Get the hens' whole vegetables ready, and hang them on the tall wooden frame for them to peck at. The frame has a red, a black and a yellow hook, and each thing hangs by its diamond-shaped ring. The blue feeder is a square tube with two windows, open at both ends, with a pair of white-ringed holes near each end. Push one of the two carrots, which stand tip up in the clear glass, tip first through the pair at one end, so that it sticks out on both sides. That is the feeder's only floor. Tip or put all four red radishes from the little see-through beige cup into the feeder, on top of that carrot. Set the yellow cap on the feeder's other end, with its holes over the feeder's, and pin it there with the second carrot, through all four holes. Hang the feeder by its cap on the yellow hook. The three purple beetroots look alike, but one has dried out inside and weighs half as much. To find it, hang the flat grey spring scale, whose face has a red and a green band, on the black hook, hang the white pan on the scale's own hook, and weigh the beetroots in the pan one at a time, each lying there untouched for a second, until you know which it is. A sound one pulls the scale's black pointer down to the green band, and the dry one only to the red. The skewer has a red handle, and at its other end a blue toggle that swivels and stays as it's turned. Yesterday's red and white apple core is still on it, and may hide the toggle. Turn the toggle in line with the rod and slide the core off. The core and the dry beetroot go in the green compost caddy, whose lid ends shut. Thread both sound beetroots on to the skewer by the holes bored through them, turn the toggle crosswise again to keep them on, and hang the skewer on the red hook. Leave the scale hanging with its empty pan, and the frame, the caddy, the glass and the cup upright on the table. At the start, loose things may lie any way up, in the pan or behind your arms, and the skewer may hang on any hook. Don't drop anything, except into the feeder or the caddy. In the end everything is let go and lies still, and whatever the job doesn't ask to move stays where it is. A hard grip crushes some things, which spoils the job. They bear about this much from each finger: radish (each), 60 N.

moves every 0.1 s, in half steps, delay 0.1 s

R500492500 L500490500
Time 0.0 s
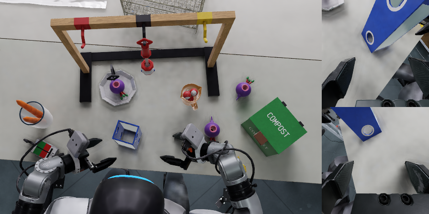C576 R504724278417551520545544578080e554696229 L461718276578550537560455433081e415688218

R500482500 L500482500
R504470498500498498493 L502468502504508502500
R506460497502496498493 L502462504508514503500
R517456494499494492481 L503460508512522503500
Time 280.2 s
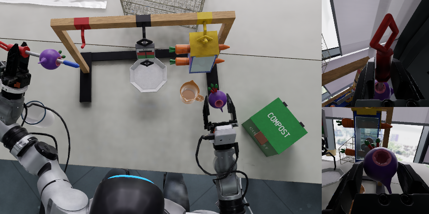C576 R534686307486477596599491512047e546701218 L419656331536438570470422446018e423686266

R468470463529470485490 L510494481506506501490
R466470463527470485490 L526482459518512502490
R466472463527470485490 L540478444524516504490
R468474467525472487490 L556476436529520505490
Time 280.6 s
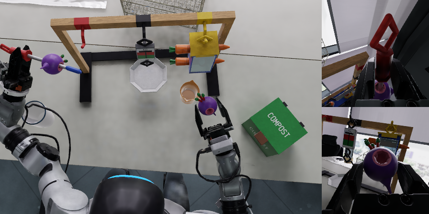C576 R526680302463463585593479530047e547700217 L421655327539435565468424443018e424688266

R473476471523474490490 L562480439529522505490
R481482476517480492490 L555484452525520506490
R484482478516482494490 L563496465519520506490
R482480478516480494490 L574506474515522507490
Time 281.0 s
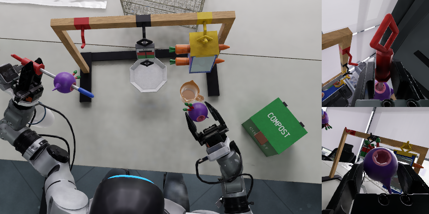C576 R519675297446456572584466542047e548700219 L431651317548426548462433435018e429693265

R484482480516482494490 L575514484509522507490
R484482480516482494490 L574520496505522508490
R482482480516482494490 L577528506499522506490e516512494
R482480482516482494490 L582532512497522506490e514512495
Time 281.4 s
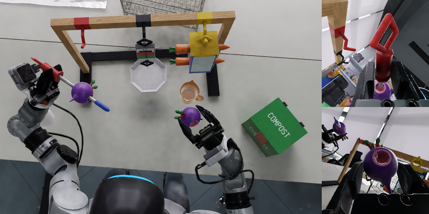C576 R514671293434452558575456549047e549700222 L443653315555425537456436437018e433695265

R484480484516482494490 L578538516490520503490
R484480484516482494490 L576542520488520501490
R484480484514482495490 L571544521484518502490
R482478484516482494490 L569548523480516500490
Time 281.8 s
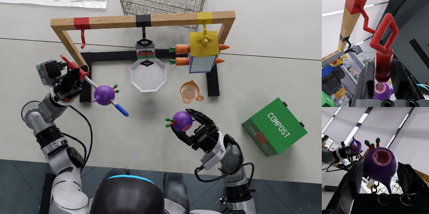C576 R509667289425450544566447553047e550699226 L454659317560428534451433444018e436697265

R483478488514482495490 L564546520478516498490e518508496
R487480489514484497490 L558542518478514498490e512506497
R496488496506490499490 L539530512484510498490
R500488498504494500490 L529524509485508495490
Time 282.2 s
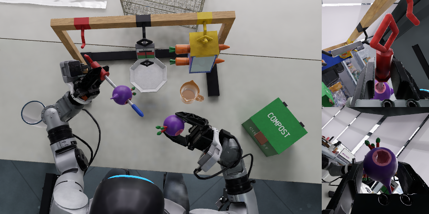C576 R503663286417451527555437555047e551698232 L465667320564433537447426458018e439698265

R500488500504494500490 L529524507485508495490
R498488500506494499490e495502513 L527522505487508493490
R500490500504496502490 L522518504489506495490
R504492504500498502490 L519516504492506497490
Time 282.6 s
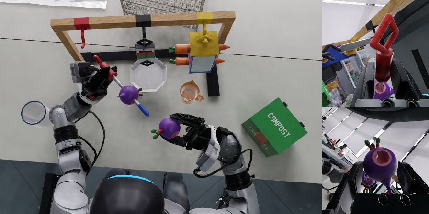C576 R501661284414453518548432555047e552698235 L470671321564435540444424467018e441699265

R507492505500500502490 L519514504492506497490
R506490503500498504490 L519514504492506499490
R504490504502498504490 L518508502494504497490
R504490504502498502490 L520510502492504499490
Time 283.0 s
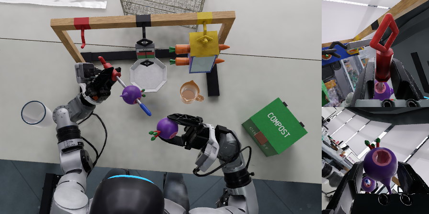C576 R499660283412454514546430555047e551697237 L472674322565436541442423471018e442699265

R507492507 L514506501494504497490
R511496507496502504490 L506500499
R511498509497504506490
R513498509497504506490 L504500500
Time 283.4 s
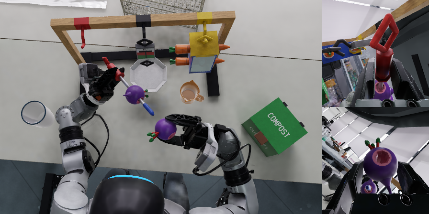C576 R498659283412455511544428554047e551697238 L473675323565437542442423474018e443699265

R513498509497504506490
R513498509496504504490 L504500498
R511498507496504504490 L504498498
R507498505
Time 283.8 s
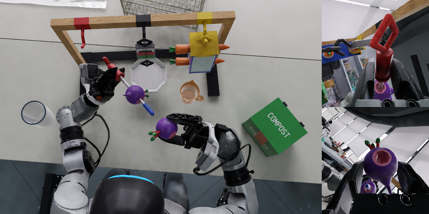C576 R499659283412453512545429555047e551697238 L474675322565437543441423475018e443699265

R504498504
R502498504
hold
hold
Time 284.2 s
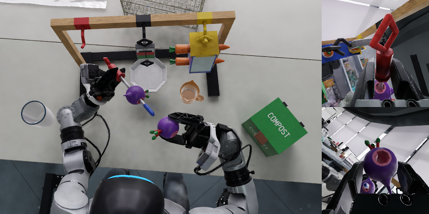C576 R500659284413453513546430555047e551697238 L474675322565436542441423475018e443699265

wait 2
R498506502
R496514502
R493528507
R487540507
R484538506
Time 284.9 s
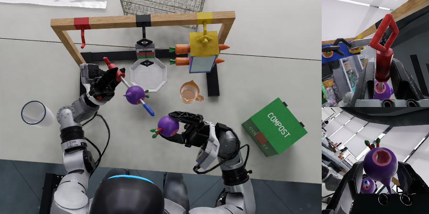C576 R500661285414451514548432555047e550699238 L474675322565436542441423475018e443699265

R486532501
R486524499501498494490
R488522499
R486516499
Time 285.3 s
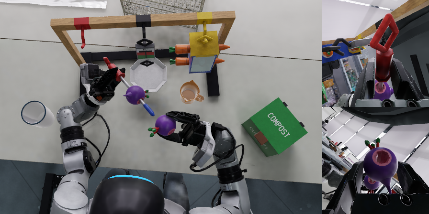C576 R498666286414452515548432555047e547700239 L474675322565436542441423475018e443699265

R486514501
R486510503
R484508506
R483508508
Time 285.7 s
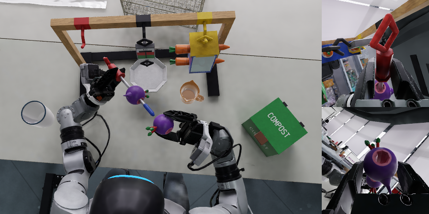C576 R497667287414452515548432555047e546701239 L474675322565436542441423475018e443699265

R481508510
R485508508
R484506506
R484506506
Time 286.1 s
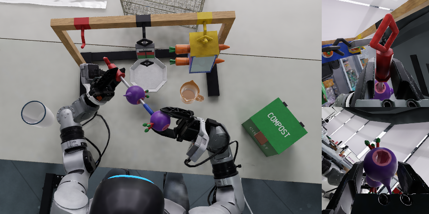C576 R495668289414452515547432555047e544702242 L474675322565436542441423475018e443699265

R483506508
R485506508
R486504505
R488504503
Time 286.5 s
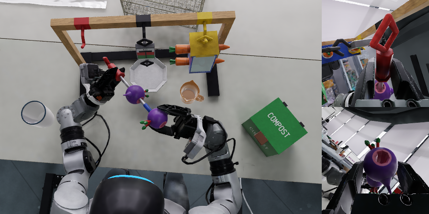C576 R494669291413452514547431555047e543702243 L474675323564436543441423475018e443699265

R492502501
R494502499
R494500497
R494500499
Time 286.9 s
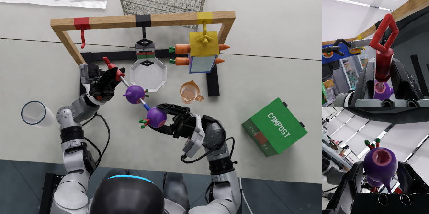C576 R493669292413452514547431555047e542702244 L474675322564436543441423475018e443699265

R494500499
R496500498
hold
hold
